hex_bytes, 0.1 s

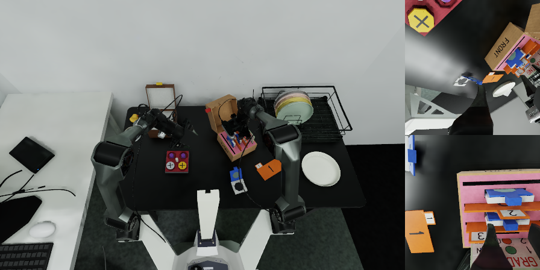R 164 949 566, -2 100 -2, -44 1 90, 40. L -59 873 495, 62 78 1, 50 -41 76, 59. Camera 1078, -1 86 51, 100 1 0

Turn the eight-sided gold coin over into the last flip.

84D7DF7D17F684A8807E98567828658908167FB7E9
